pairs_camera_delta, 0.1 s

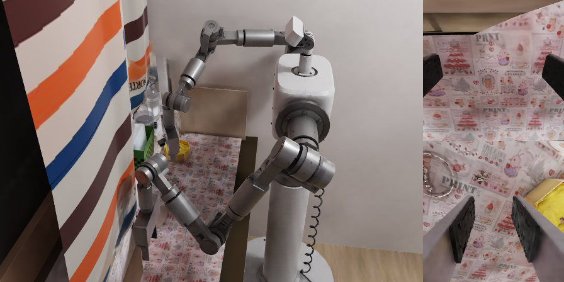R -174 65 2042, 0 73 68, -26 -66 71, 33. L -214 364 1605, -2 82 58, 15 -57 81, 94. Camera 1303, 0 -83 -56

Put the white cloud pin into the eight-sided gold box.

R: position x=-1 y=+43 z=-50 rotation rx=-5.4 ry=-9.3 rz=-4.9
